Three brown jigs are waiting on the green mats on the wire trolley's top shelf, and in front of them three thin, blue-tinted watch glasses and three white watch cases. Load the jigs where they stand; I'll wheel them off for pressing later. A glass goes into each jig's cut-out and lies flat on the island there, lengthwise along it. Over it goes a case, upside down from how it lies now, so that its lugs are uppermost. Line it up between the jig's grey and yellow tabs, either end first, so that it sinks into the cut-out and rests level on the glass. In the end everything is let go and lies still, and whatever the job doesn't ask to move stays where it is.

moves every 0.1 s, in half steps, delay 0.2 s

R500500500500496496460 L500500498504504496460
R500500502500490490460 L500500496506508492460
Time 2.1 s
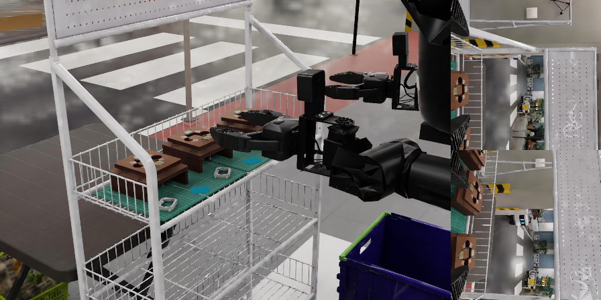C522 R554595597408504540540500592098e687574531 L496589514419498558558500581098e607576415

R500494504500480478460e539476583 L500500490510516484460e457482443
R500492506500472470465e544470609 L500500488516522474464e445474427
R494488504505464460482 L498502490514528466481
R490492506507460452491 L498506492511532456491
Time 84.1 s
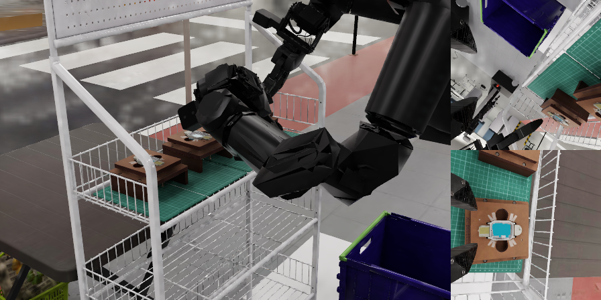C522 R525618629459588523549500587047e627551606 L529602553544549575471428563061e541580434

hold
hold
hold
hold
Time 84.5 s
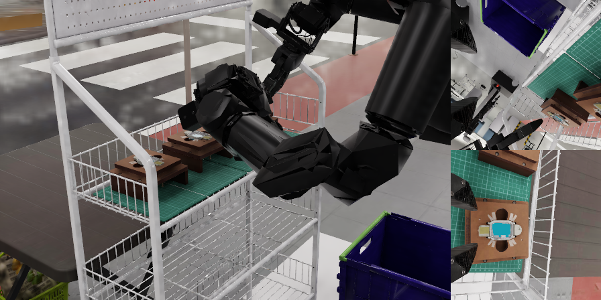C522 R525618629459588523549500587047e628551606 L529602553544549575471428563061e541580434

hold
hold
hold
hold
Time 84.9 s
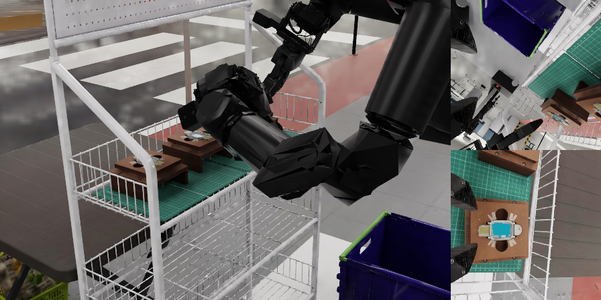C522 R525618629459588523549500587047e628551606 L529602553544549575471428563061e541580434

done
